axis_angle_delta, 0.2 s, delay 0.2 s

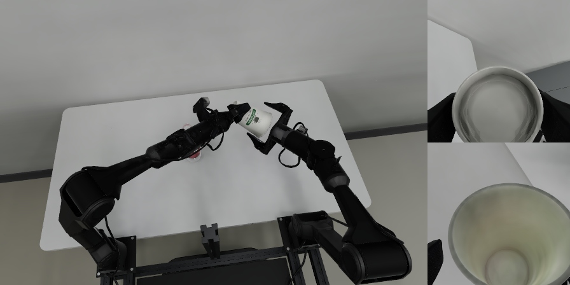R 297 -196 269, 78 51 -36, -62 56 -54, 98. L 328 -137 285, 54 -81 -24, -22 -42 88, 64. Camera -108 -25 940, 46 -3 -89, -11 -99 -2

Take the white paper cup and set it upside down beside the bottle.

right position: -7.2 -2.6 1.6; rotation: -0.85 -0.23 0.48 11.0; gripper: 10.0
left position: 0.0 0.1 -0.9; rotation: 0.99 -0.12 -0.09 4.0; gripper: 6.2
